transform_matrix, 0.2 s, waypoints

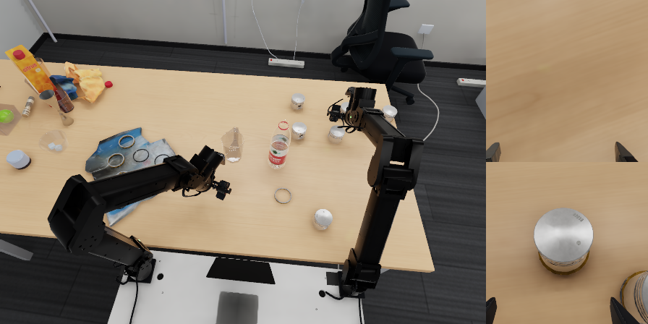R 586 -355 71, 71 -12 -69, -16 -99 1, 72. L 266 128 53, 40 -15 -91, -34 -94 0, 72. Camera -158 1 867, 54 3 -84, 6 -100 1
right matrix: 0.687 -0.155 0.710 0.586 -0.102 -0.988 -0.117 -0.355 0.720 0.009 -0.694 0.071; gripper: 0.072
left matrix: 0.850 -0.343 0.399 0.266 -0.310 -0.939 -0.147 0.128 0.425 0.001 -0.905 0.053; gripper: 0.072

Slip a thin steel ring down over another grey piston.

right matrix: 0.673 -0.079 0.735 0.555 -0.051 -0.997 -0.060 -0.345 0.738 0.003 -0.675 0.078; gripper: 0.073
left matrix: 0.869 -0.277 0.409 0.266 -0.254 -0.961 -0.111 0.154 0.424 -0.007 -0.906 0.054; gripper: 0.073
